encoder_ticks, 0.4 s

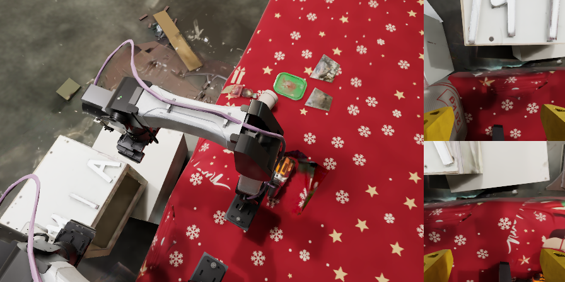R joints 10 94 87 -75 0 4, 317 -103 532, 14 2 -99, 10 -99 -1, 70. L joints 6 84 79 -72 0 0, 296 194 548, 24 3 -97, 12 -99 0, 70. Camera 37 19 1180, 18 -31 -93, -86 -50 0
2161,3117,3035,1198,2051,2098,70,2118,3005,2951,1234,2046,2045,70

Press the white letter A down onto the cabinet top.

2127,3012,2975,1214,2046,2051,70,2118,3005,2951,1234,2046,2045,70
